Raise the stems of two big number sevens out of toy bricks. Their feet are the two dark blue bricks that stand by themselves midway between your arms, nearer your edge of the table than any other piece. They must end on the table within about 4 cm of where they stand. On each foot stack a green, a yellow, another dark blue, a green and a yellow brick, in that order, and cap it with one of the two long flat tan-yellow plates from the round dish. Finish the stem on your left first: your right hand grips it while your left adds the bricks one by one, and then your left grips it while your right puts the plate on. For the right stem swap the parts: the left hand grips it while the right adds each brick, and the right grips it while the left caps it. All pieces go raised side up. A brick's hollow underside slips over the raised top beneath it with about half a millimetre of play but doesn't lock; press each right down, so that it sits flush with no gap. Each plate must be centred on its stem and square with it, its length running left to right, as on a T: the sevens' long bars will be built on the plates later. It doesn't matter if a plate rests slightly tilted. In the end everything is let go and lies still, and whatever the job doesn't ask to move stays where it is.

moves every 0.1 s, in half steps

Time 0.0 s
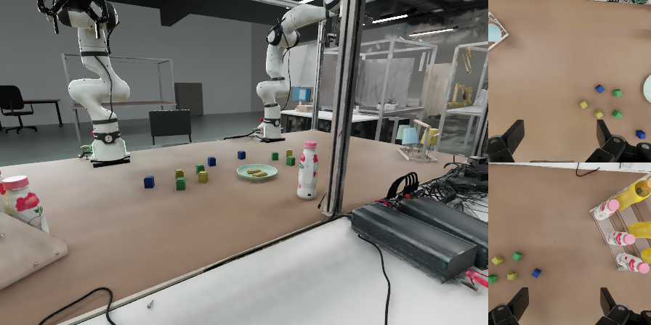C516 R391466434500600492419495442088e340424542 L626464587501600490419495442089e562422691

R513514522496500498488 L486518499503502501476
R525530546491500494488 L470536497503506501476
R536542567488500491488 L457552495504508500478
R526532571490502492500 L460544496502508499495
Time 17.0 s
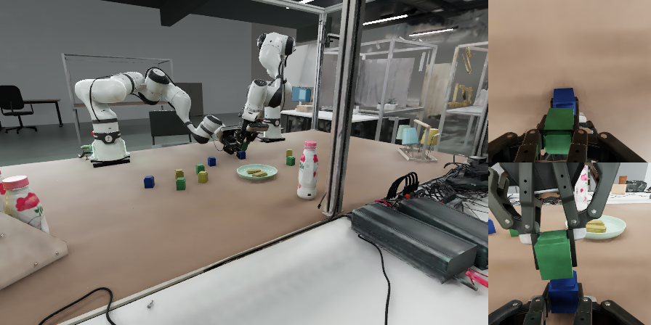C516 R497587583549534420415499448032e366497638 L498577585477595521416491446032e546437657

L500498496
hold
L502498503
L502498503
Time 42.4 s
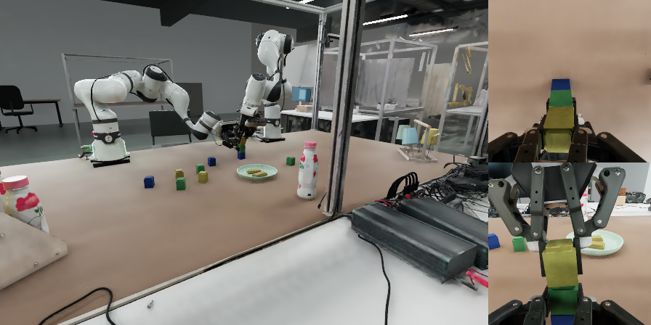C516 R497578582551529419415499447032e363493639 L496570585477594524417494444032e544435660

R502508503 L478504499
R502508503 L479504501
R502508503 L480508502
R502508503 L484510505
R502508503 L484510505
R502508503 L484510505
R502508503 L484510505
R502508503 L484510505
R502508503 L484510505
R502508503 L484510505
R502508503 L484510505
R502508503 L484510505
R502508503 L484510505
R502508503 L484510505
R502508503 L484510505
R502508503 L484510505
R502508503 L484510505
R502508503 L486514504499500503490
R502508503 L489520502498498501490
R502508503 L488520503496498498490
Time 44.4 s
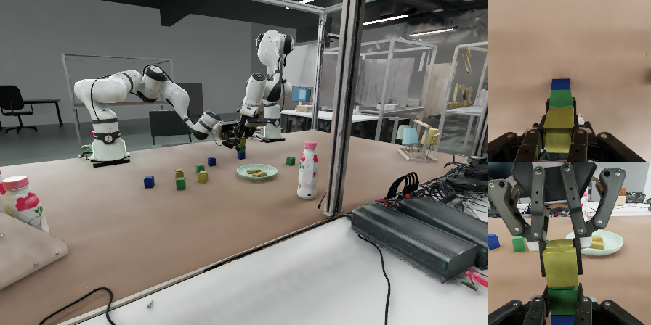C516 R497578582551529419415499447032e363493639 L496570585477594524417494444032e544435660

R502508503 L488518503495500491490
R502508503 L488518503494500487490
R502508503 L489518502493500485490
R502508503 L492516502493500485490
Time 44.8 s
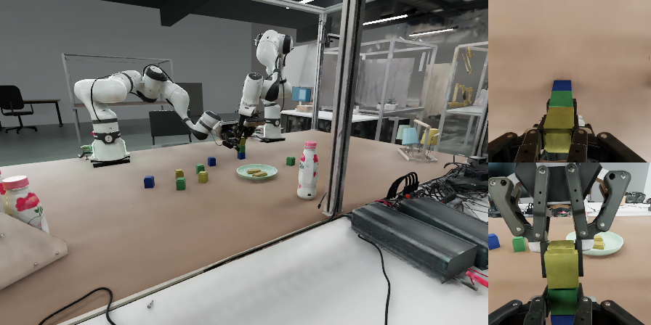C516 R497578582551529419415499447032e363493639 L496570585482596523417498444032e543435660

R502508503 L496514500493500485490
R502508503 L498512501494500490490
R502508503 L500510500496500493490
R502508503 L500508500496500498540
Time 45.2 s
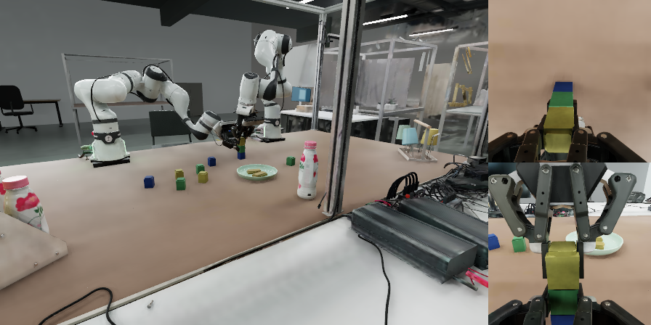C516 R497578582551529419415500447032e363493639 L496570585487597522417502444032e542435660

R502508503 L500508500496500498540
R502508503 L500508500496500498540
R502508503 L503504501496500498530
R502508503 L515474491496500498516
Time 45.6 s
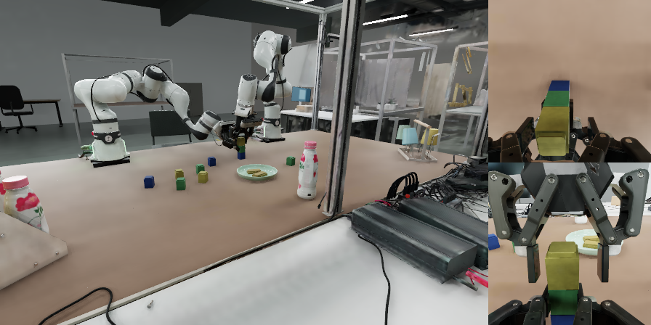C516 R497578582551528419415500447032e363493639 L494572585487597522417501444071e541436659

R502508503 L525446483
R502508503 L532418476
R502508503 L537396473
R502508503 L536394478
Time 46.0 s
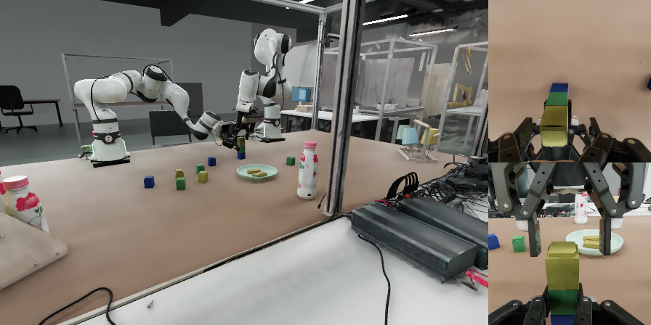C516 R497578582551528419415500447032e363494639 L496565581487597521417501444073e542434661

R502508503501498502540 L560414480501494497492
R502508503501498502540 L583440483501488497492
R502508503501498502540 L597460486502482499493
R502504503501498502536 L604478491502478499500
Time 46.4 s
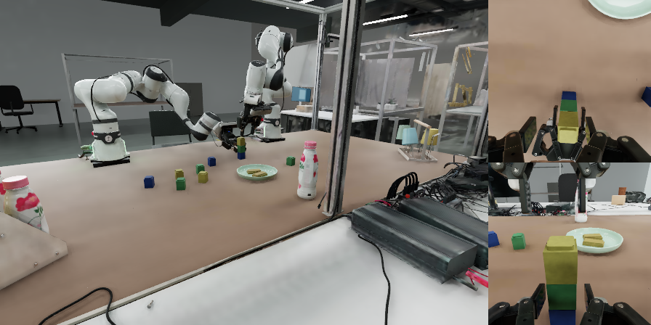C516 R496580582551529419415499447058e363494639 L506558577487597519421501438064e544432664

R505496501502500499524 L605486495502478499500
R505490501502500499511 L602492502501476502500
R505490501 L574488507501482502500
R503490501 L571490506499480503500
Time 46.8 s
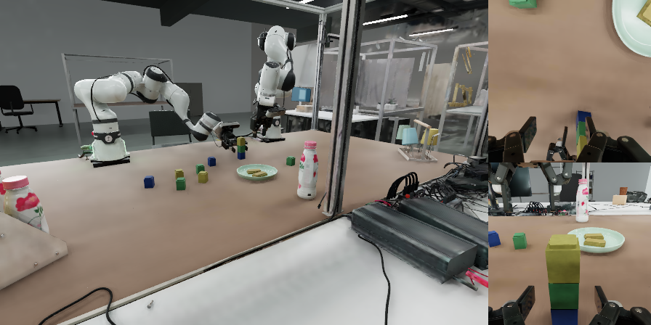C516 R497580582551529419416499446076e363495639 L521560574487597519428503431064e548432664

R500492500 L572490503498480504500
R498496501 L582492500498476504500
L565488503498480504500
R496490500 L567488502498478504500
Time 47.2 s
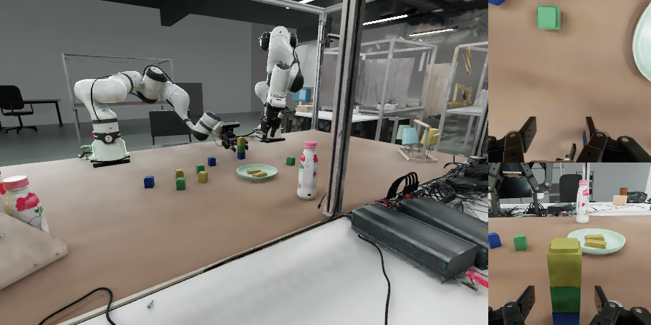C516 R498579582552528419416500446076e363494639 L533561573486598517435504424064e551432663

R496482500 L568490501496476505500
R496474500 L578494497497474507500
R493476500 L563492499497478507500
R491474501 L567494499497478507500
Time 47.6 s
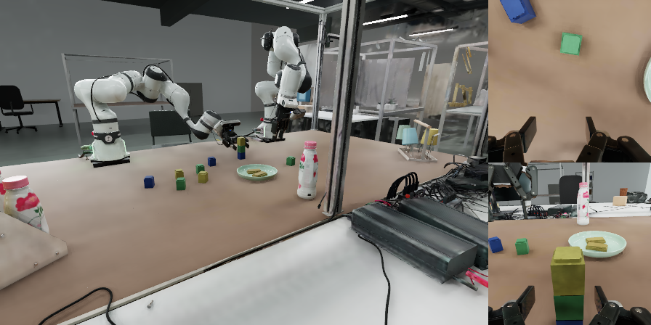C516 R499576582552528419416501446076e363493639 L544562572485598515443504418064e554432664

R487472498 L569496494497478507500
R485470498499498505500 L576500491497474507500
R484474496499498505500 L561500493499480505500
R481472495498498508500 L564504490499478505500
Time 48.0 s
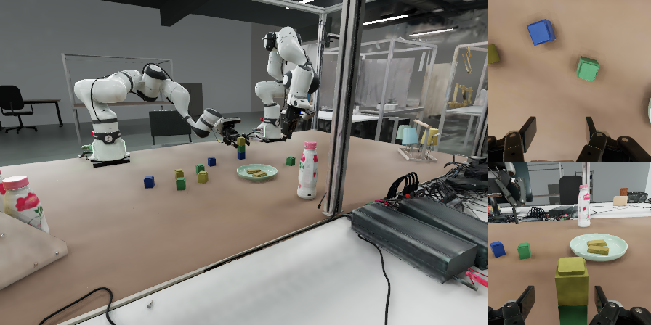C516 R500573582552528419416503446076e363492639 L556563571484598513452503412064e557432663

R479470496498498508500 L566506486497476507500
R479466496498496508500 L576506480496474505500
R479472496497496507500 L563502481497480507500
R479480496497498507500 L566506479497478507500
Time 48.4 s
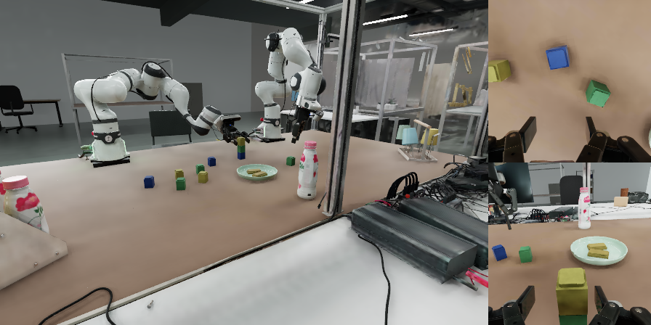C516 R500570582552529420416503446076e362489639 L567565570483598510461503408064e559434662

R479488496497498507500 L569510475497476507500
R482492497495498508500 L572514473496474505500
R484494496495498508500 L560512475497478507500
R484494496495498508500 L543522479497484507500
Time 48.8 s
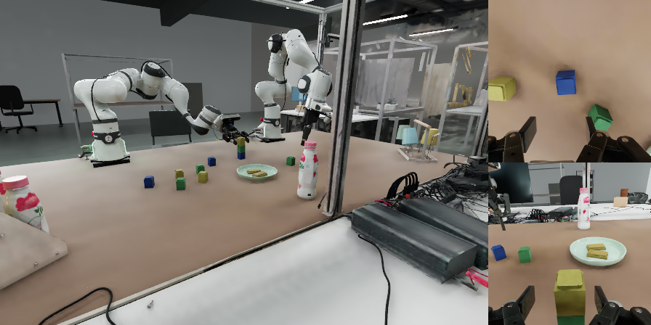C516 R499569582552529420416502446076e362489639 L578568569483598508470503405064e562436660

R485494498497498507500 L526528482497488507500
R488494500 L516532481497492507500
R494496501 L511528484497492507500
L511522484497494507500
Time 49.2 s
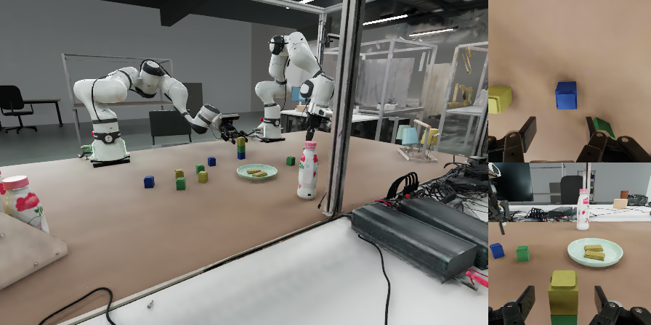C516 R497568582552529420416499445076e360487640 L580574568482598508473503404064e564439657

L512514486497494507500
R503502498 L512510486497496507500
R504504500 L512508486496496505500
R504504500 L511508487496496505500
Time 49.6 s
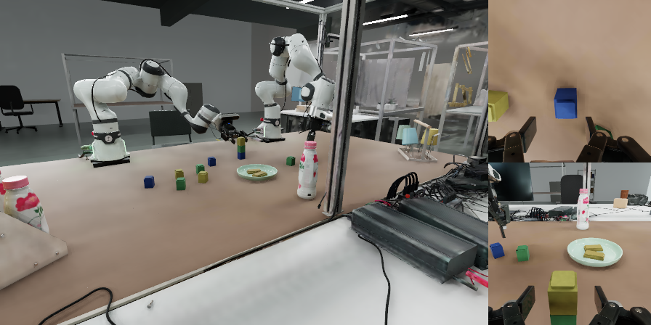C516 R497568582552530420416499445076e360486639 L582578568482598508475503403064e565440655

R504502500 L511508487496496505500
R504502500 L507502489497496507500
R504502500 L507498489497496507500
R504502500 L504494488497496507500
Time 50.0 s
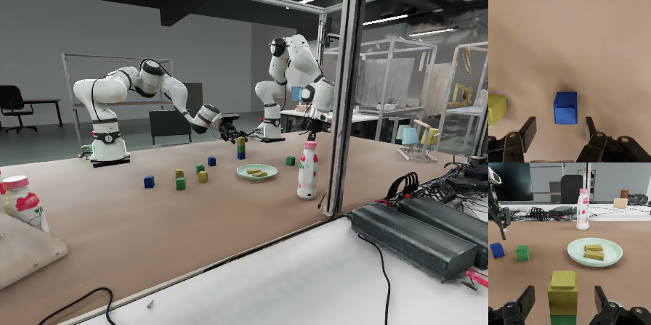C516 R497568582552530420416499445076e360486639 L582579568482598508475503403064e565441654

R504502500 L504492488497498507500
R504502500 L504490488497498507500
R504502500 L503490489497498507500
R504502500 L503492493497498507500
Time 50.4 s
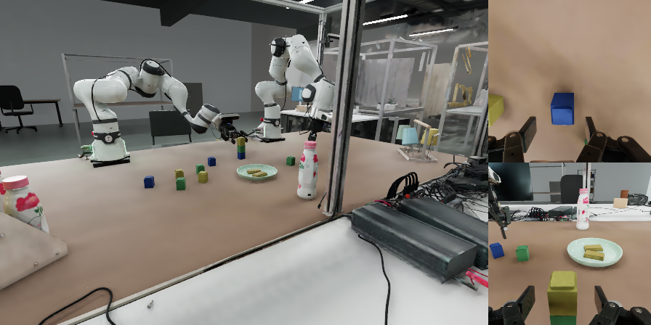C516 R497568582552530420416499445076e360486639 L583579566481598506477502403064e566441654

R503502501 L501494497
R504502502
R504502502 L497498502
R504502502 L497498502
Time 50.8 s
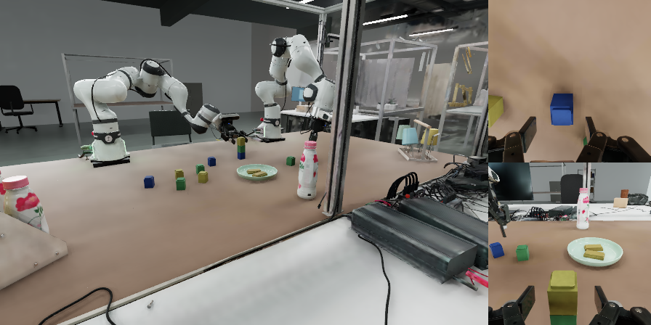C516 R497568582552530420416499445076e361486639 L583578566480598505477501403064e566441654

L496500500
hold
hold
hold
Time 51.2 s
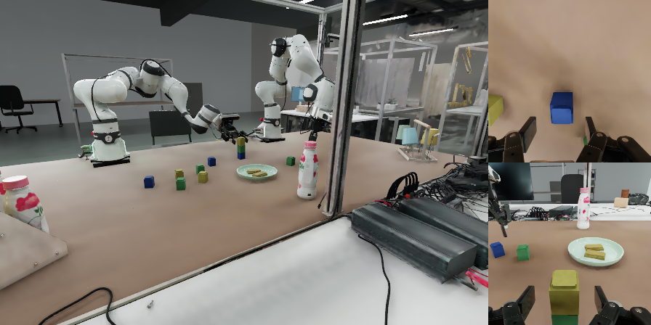C516 R497569582552530420416499445076e361486639 L583578566479598506476501403064e566441654

hold
hold
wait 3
R496496500 L500518500
R496494500499504498500 L500532500
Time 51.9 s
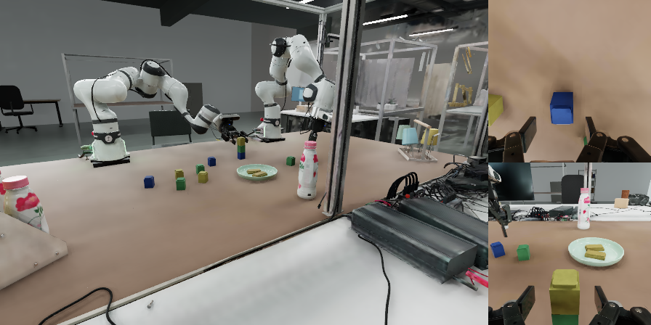C516 R497569582552530420417499445076e361487639 L582579566479598506476501403064e566442654

R494494501 L500542500
R494494501 L501540497
R494496501 L501536495
R494496501 L502528492
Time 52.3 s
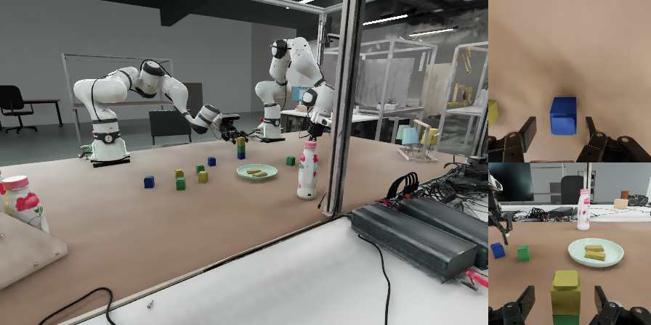C516 R498568582552529420416499445076e361487639 L582585567478597507477502403064e567444651

R493496500 L504522491
R494498501 L504520491
R494500501 L505520492
R494500501 L503518493
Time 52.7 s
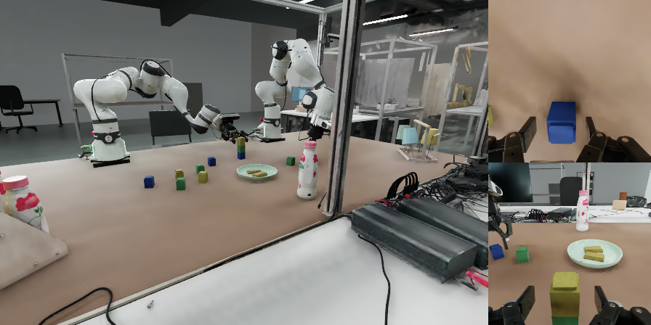C516 R497568582551529419416498446076e361487639 L582587567478597507477502403064e567446650

R494500501 L503514493
R496502500 L503508493
R496502500 L505504492
L505502492
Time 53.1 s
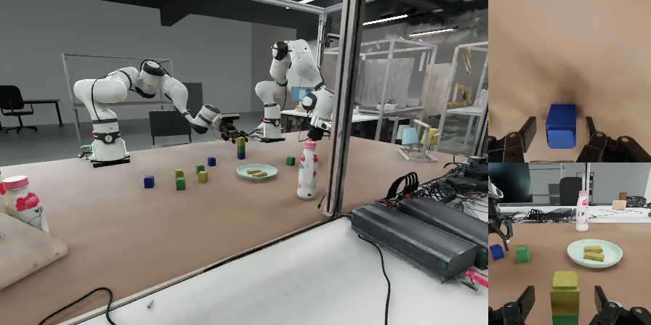C516 R497568582551528419416499446076e361487639 L582589567478597507477502403064e568447649

L503502493
L502504496
R498502497503502501478 L502504499499498498484
R498502497503502501478 L501504502499498498484
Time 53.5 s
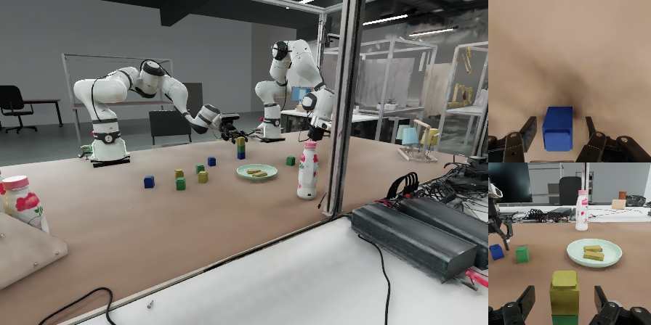C516 R497568582551529419416499446068e361487639 L582589566479598506477501403056e568447649

R499500498501500502460 L499502503499500498460
R499500498501500502460 L498502504500500500460
R501500497501500502460 L498500504500500500460
R501500497501500502460 L499500505502500499469
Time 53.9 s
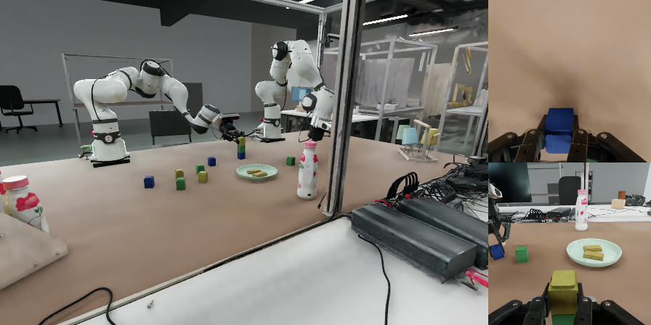C516 R497568582551529419415499447032e361487639 L583589566479598505477500403032e568447649

R501500497501500502468 L499500505502500499469
R501500497501500502468 L499500505502500499469
R501500497501500502468 L499500505
L499500505
L499500505
L499500505
L499500505
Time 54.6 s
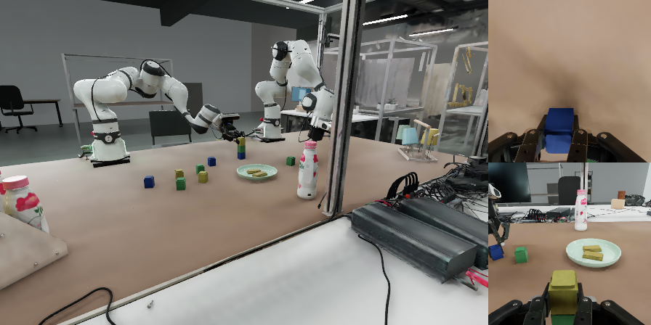C516 R497568582551529419415500447032e361487639 L583589566479598505477500403032e568447649

L499500505
L499500505
L499500505
L499500505
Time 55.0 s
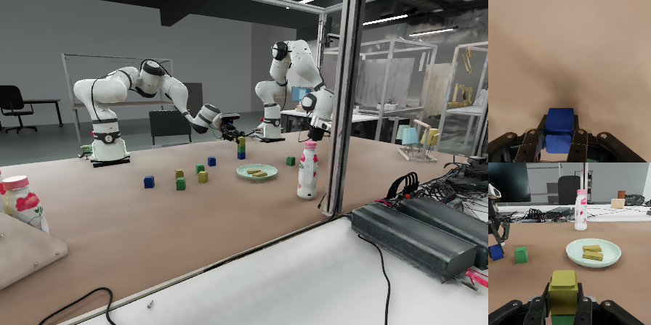C516 R497568582551529419415499447032e361486639 L582589566479598505477500403032e568447649

L499500505
L500500504
L500500504
L502500503
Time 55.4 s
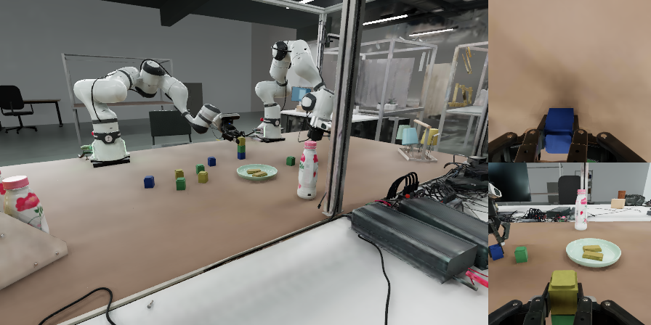C516 R497568582551530419415499447032e361486639 L582589566480598506477501403032e567447649

L502500503
L504500502
L504500502
R500504500 L504470502500502500490
R500506500 L504440502500506500490
R500510500 L503410501498508501490
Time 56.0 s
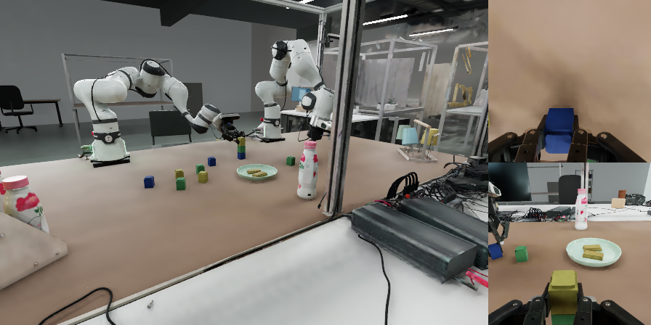C516 R497568582551530419415499447032e361486639 L582587567479598507476502403032e567445650

R500508500 L504416495498508501490
R500508500 L487412498497516502490
R500508500 L469414502497522502490
R500508500 L456418505497528502490
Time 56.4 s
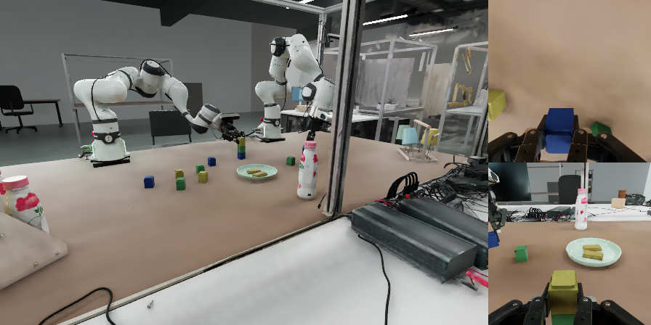C516 R497568582551530419415499447032e361486639 L579576568478597508472502404032e565440655

R500508500 L439428507495528503490
R500508500 L425436508495528503490
R500508500 L418446512495528503490
R500508500 L441460507495522503490
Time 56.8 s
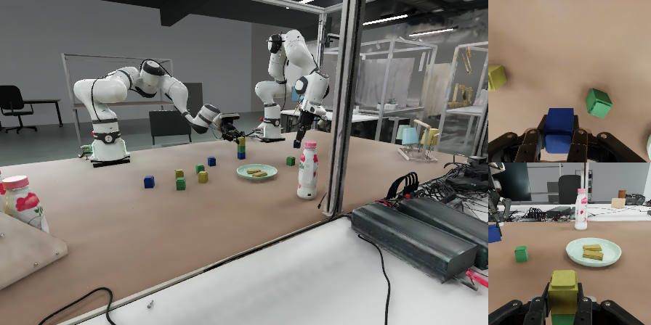C516 R497568582551530419415499447032e361486639 L567569570478597510462501408032e561436660

R500508500 L443460506495522503490
R500508500 L440458508495524503490
R500508500 L428454508493528504490
R500508500 L445458503495522503490
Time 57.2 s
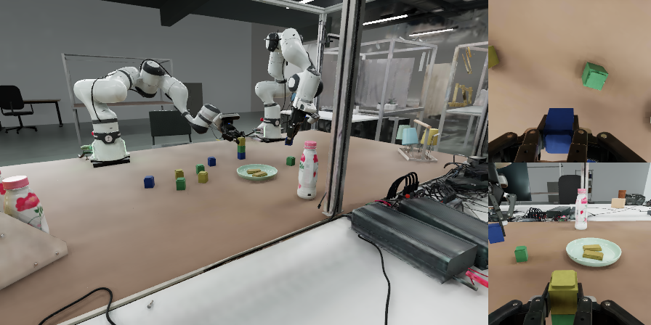C516 R497568582551530419415499447032e361486639 L557566572477597512454500411032e558433662

R500508500 L442456505495522503490
R500508500 L438454505495524503490
R500508500 L427452507493526504490
R500508500 L445458503493522504490
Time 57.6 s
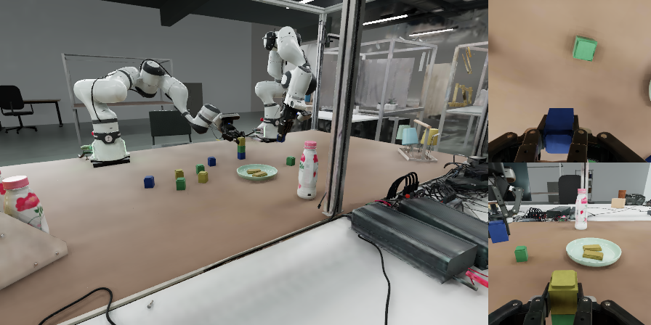C516 R497568582551530419415499447032e361486639 L547563575477596514446499416032e556431665

R500508500 L441456503493522504490
R500508500 L435454504494524506490
R500508500 L424450506494526506490
R500508500 L442458500493520504490
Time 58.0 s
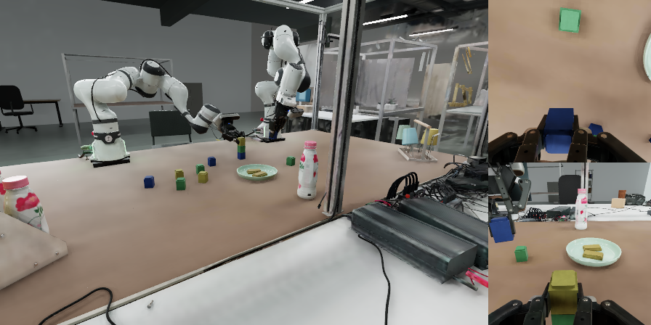C516 R497568582551530419415499447032e361486639 L537559577477596516439498421032e553430668

R500508500 L437458501493520504490
R500508500 L432458504494522506490
R500508500 L420454506494524506490
R500508500 L439460500494520506490
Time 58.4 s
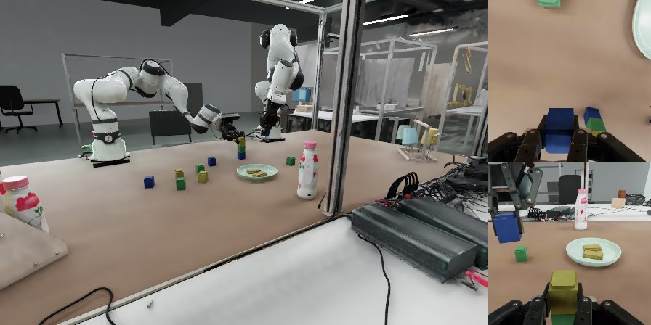C516 R497568582551530419415499447032e361486639 L526556580477596518432498426032e551428670

R500508500 L434462500494520506490
R500508500 L428464501495522508490
R500508500 L416466504494524509490
R500508500 L433468498494520509490
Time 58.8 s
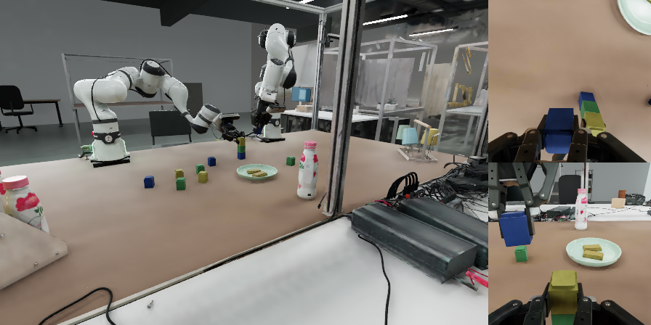C516 R497568582551530419415499447032e361486639 L516554582478596520426497432032e548428671

R500508500 L431472497494520509490
R500508500 L432476496494520509490
R500508500 L430478496495520510490
R500508500 L433480494495520510490
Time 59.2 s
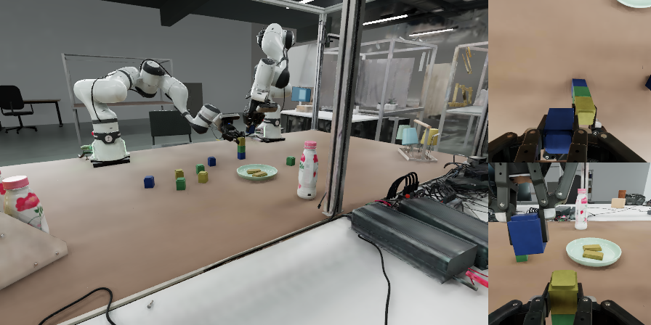C516 R497568582551530419415499447032e361486639 L507553585479595521421496439032e546428671

R500508500 L444482489496516509490
R500508500 L458492485496512509490
R500508500 L468500482496510509490
R500508500 L473504479496508509490
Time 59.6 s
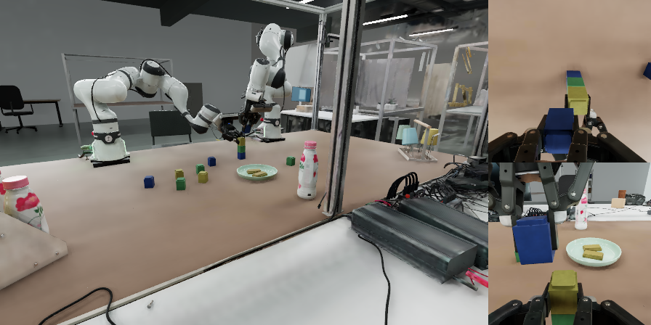C516 R497568582551530419415499447032e361486639 L502554587479595522419496442032e545428671

R500508500 L474508476495508508490
R500508500 L473510474495508508490
R500508500 L472512473494508509490
R500508500 L472512470494508509490
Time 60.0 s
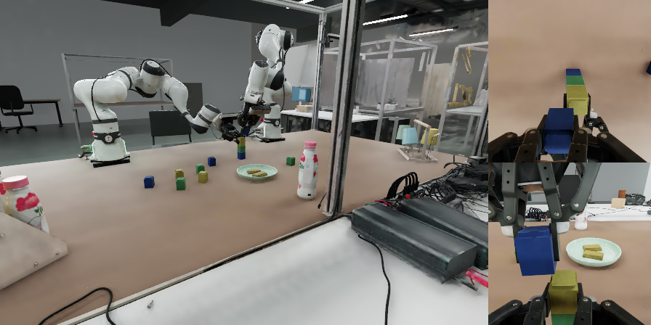C516 R497568582551530419415499447032e361486639 L501556588479595523418496443032e545428670

R500508500 L475508471494506509490
R500508500 L480502470494506509490
R500508500 L481498469494504509490
R500508500 L481494469492504507490
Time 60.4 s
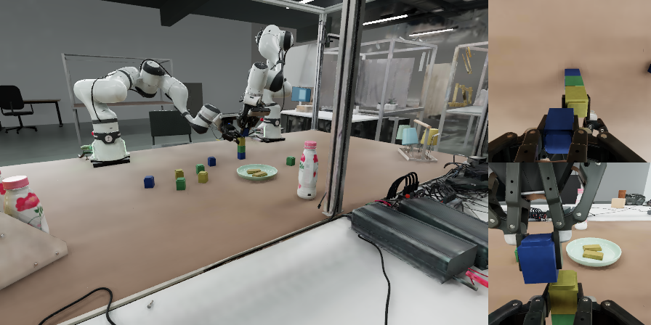C516 R497568582551530419415499447032e361486639 L500558588479595523417496444032e545429669

R500508500 L481492469492504507490
R500508500 L481492469492504507490
R500508500 L483492473495504508490
R500508500 L487494478497502507490
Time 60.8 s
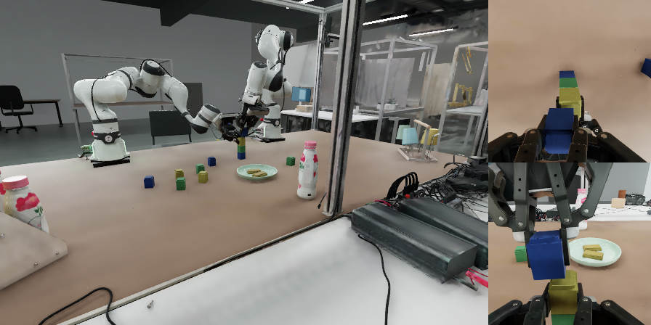C516 R497568582551530419415499447032e361486639 L499557585478595521416493446032e545429669

R500508500 L492496484
R500508500 L494498490
R500508500 L498500497
R500508500
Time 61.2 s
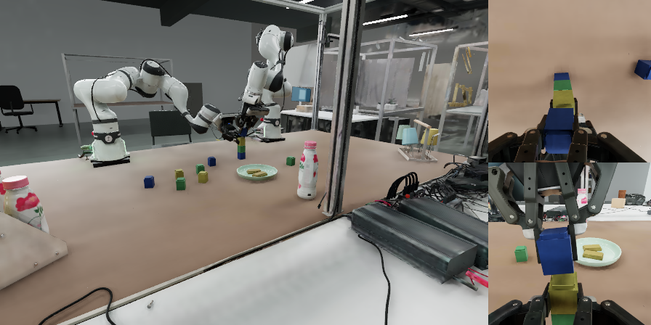C516 R497568582551530419415499447032e361486639 L498557583476595520417491446032e545430667

R500508500
R500508500
R500508500
R500508500
R500508500
R500508500
R500508500
R500508500
R500508500 L502504503
R500508500 L502508503
R500508500 L502514503500498500490
R500508500 L502520503
R500508500 L502520503
R500508500 L501518502
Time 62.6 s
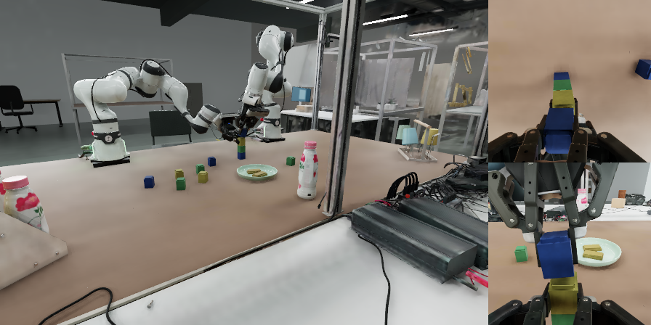C516 R497568582551530419415499447032e361486639 L498558584476595521417491445032e545430667

R500508500 L503514501
R500508500 L502510499
R500508500 L502510499
R500508500 L502510499
R500508500 L501508502
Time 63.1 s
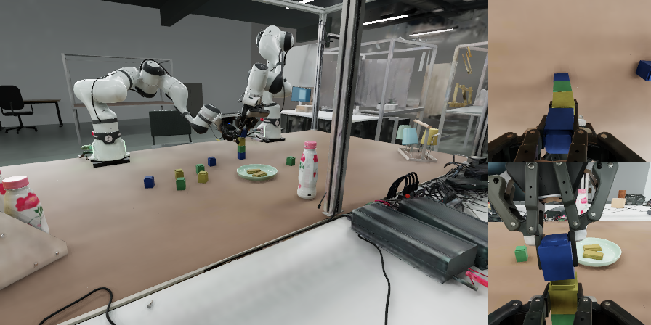C516 R497568582551530419415499447032e361486639 L498559584476595521417491445032e545430667

R500508500 L501506502
R500508500
R500508500
R500508500
R500508500
R500508500
R500508500 L500504500504500500490
R500508500 L500508500510502501490
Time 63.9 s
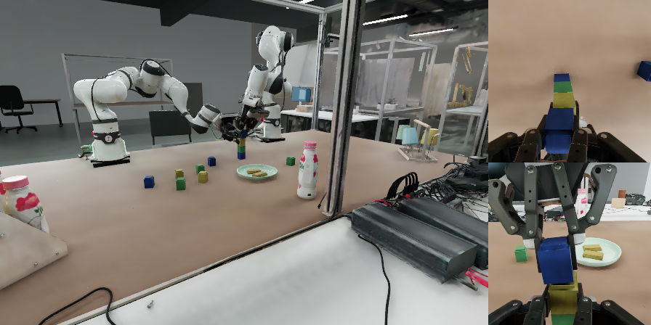C516 R497568582551530419415499447032e361486639 L498560584476595521417491445032e545430666

R500508500 L499508505510502501490
R500508500 L496506509510502501490
R500508500 L493506516509502499490
R500508500 L492506521507502500490
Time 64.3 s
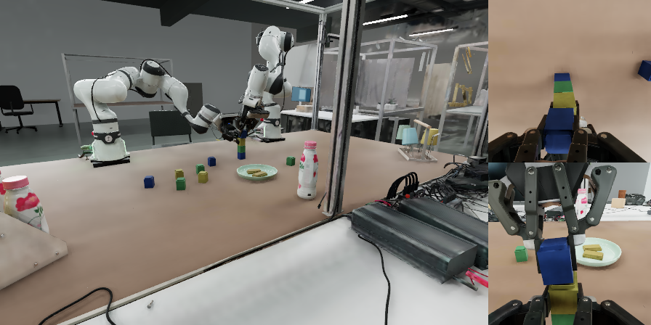C516 R497568582551530419415499447032e361486639 L498560584476595522417491445032e545431666

R500508500 L490506522507502500490
R500508500 L488504523507502500490
R500508500 L485504518507502500490
R500508500 L482504513506502499490
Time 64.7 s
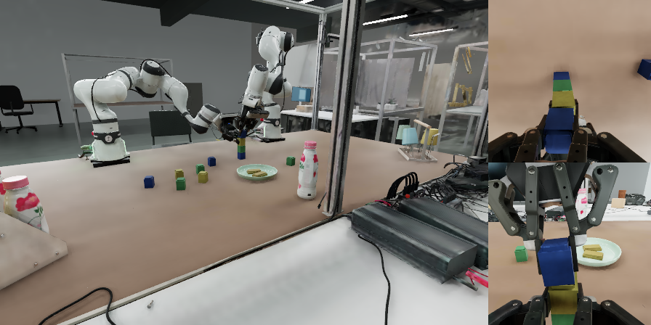C516 R497568582551530419415499447032e361486639 L497560584475594522417491445032e545431666

R500508500 L481506507506502499490
R500508500 L479506501506502499490
R500508500 L478506499506502499490
R500508500 L476506496506502499490
R500508500 L478504495506502499490
